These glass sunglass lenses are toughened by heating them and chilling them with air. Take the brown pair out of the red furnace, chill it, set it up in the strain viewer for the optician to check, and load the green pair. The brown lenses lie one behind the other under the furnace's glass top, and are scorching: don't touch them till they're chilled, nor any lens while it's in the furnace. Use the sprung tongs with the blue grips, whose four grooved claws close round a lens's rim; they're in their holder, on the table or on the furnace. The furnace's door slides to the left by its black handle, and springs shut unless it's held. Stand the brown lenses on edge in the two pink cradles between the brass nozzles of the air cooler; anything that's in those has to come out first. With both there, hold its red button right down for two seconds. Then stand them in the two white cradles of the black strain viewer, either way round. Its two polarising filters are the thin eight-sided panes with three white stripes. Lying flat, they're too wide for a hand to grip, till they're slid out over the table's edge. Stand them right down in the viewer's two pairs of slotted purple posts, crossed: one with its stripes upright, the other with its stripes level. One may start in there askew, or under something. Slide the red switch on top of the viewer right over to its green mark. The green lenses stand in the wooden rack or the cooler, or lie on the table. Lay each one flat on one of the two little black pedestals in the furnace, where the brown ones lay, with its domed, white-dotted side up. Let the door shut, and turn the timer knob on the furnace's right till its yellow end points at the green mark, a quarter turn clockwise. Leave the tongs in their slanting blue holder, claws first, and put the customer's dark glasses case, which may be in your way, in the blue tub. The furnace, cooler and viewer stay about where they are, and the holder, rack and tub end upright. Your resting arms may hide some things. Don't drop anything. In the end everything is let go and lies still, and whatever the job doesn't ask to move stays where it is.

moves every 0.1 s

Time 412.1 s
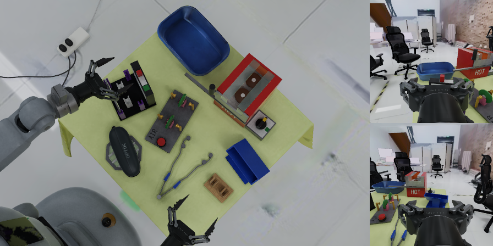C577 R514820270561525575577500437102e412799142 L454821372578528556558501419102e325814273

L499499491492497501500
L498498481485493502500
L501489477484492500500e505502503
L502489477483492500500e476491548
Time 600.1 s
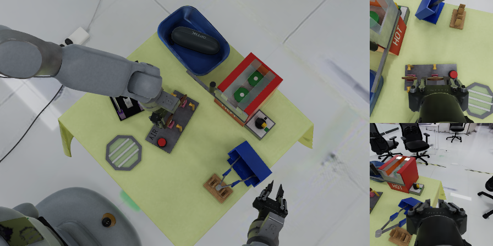C577 R564814285533567567589500455022e509735154 L487843335523597488453500412049e403708344

L488468507500484500490
L483473506500482500490
L484474504500481500490
L483476504499481500490e483472497
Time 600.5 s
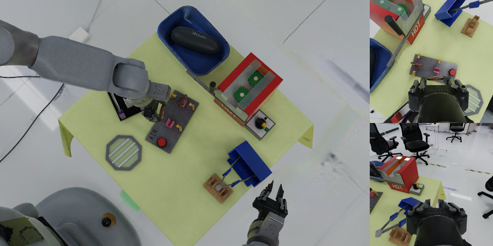C577 R564814285533567567589500455022e509735154 L481832339526597494479500402049e393700347

L483476505499482500490e487468491
L481478510501482501490
L480479509501481501490
L477484510500481500490
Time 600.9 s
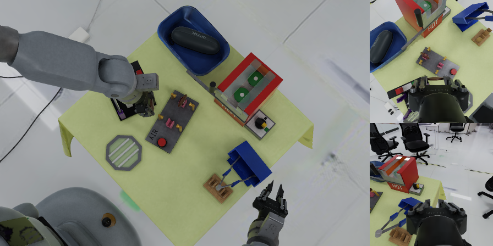C577 R564814285533567567589500455022e509735154 L474823343526597502508500400049e387690345

L475488511500481500490e488474489
L471501513500483501490e493479490
L470509515501487501490
L471513513500489501490
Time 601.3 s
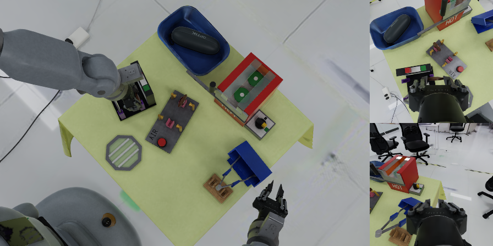C577 R564814285533567567589500455022e509735154 L463824348524597508531500405049e382685343

L478512510500492500490
L485511507500495500490
L486511506500496500490
L489509504500497500490
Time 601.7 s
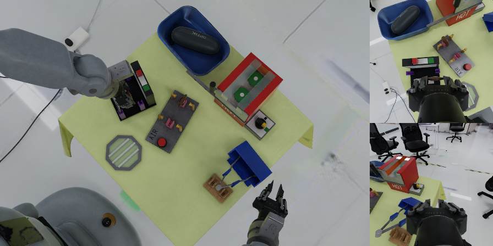C577 R564814285533567567589500455022e509735154 L457829352524596510538500408049e379687345

L491508503500497500490
L493506503
L493505502499498500490
L494505503
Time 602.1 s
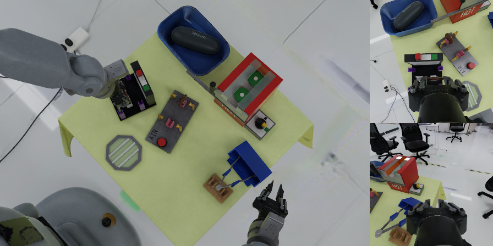C577 R564814285533567567589500455022e509735154 L454831353524596511541500409049e378688347

L495505502e501500500
L495504502500498500490e501500500
L496502502
L499501500
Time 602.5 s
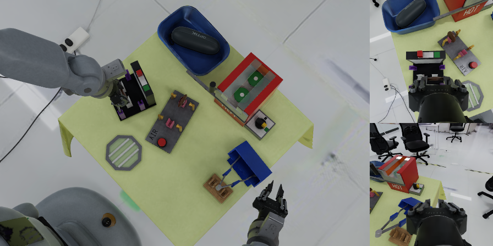C577 R564814285533567567589500455022e509735154 L453833354524596511542500409049e377688347

hold
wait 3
L501502500
L501505501
L501507501
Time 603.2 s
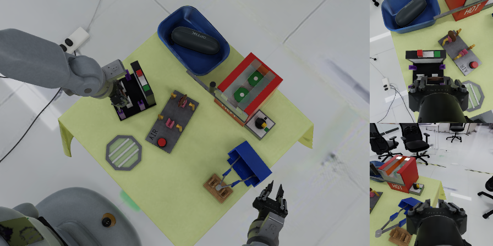C577 R564814285533567567589500455022e509735154 L452834354524597511543500410049e378689347

L502507501
L502506500
L502506500
L502507500
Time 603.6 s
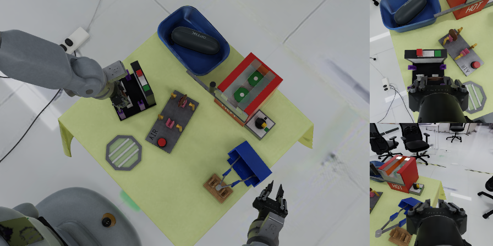C577 R564814285533567567589500455022e509735154 L453837354524597511543500410049e379691348

L502507500
L502507500
L502506500e499508505
L502506499e498508505
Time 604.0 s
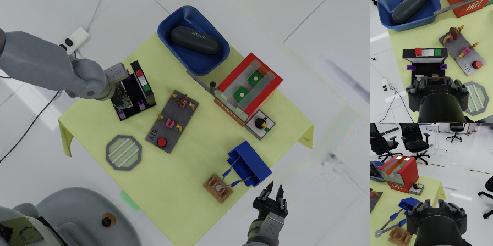C577 R564814285533567567589500455022e509735154 L453840354524597511542500409049e380694349

L501506500
L501506500
L501506501
L501506500
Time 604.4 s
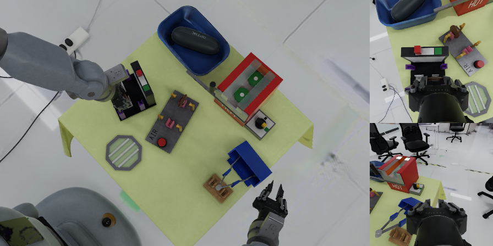C577 R564814285533567567589500455022e509735154 L453843354523597511543500410049e381696350

L502503500500500500514
L502500500500501500507
hold
hold
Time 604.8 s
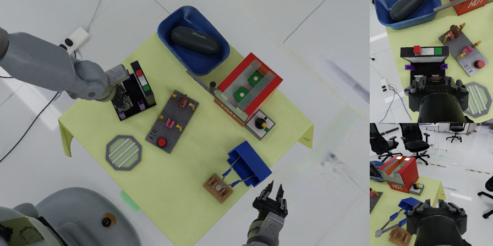C577 R564814285533567567589500455022e509735154 L453843354524597511542500409056e381696350

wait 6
L497486498
L493472496
L505467498500507498500
L516470499500514496500
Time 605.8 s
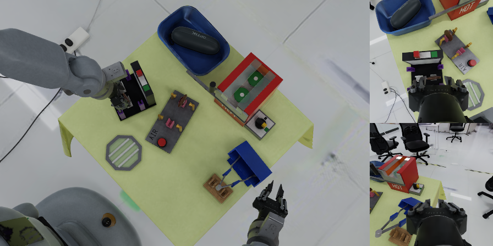C577 R564814285533567567589500455022e509735154 L454833353526596509534499406055e377690348

L525471502501516495500
L528471504501517494500
L529475504501518495500
L529478505501517495500
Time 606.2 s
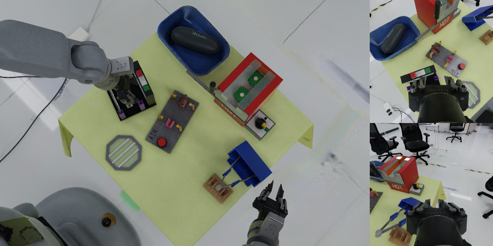C577 R564814285533567567589500455022e509735154 L465823353534594501508499400055e376687347

L531485504501517496504
L532491504501518498500e527499491
L533504504501518500505e539505489
L533512508503517502500
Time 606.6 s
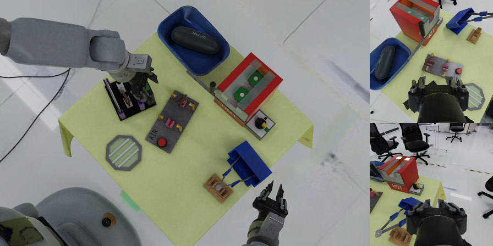C577 R564814285533567567589500455022e509735154 L478821352535593493480500402060e386688344

L518510508502509502500
L518513506501508502500
L521520504501511503500
L522523503502511503500
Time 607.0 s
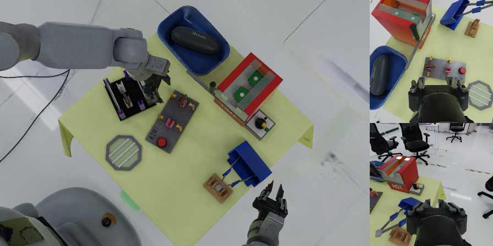C577 R564814285533567567589500455022e509735154 L486828353529595489465500406061e398696342

L514511506501505501500
L511510505501504501500e509517503
L510512504501505502500e509520503
L512512500500505501500
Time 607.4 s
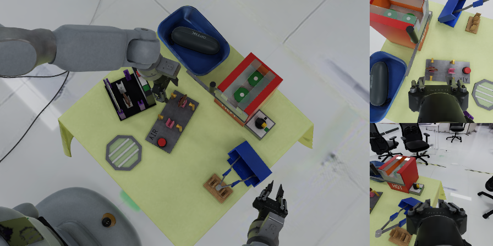C577 R564814285533567567589500455022e509735154 L490833354526596488458500409061e404703341

L511508503501504501500
L508507502500503501500
L506507502500502501500e504513502
L504507503501502501500e501513504
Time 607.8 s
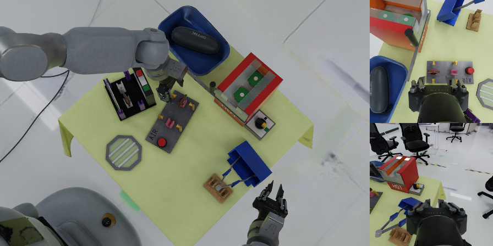C577 R564814285533567567589500455022e509735154 L493835355523596488453500412061e408708340

L505505501500502500500
L505505502500502500500
L504505501500502501500
L502503500
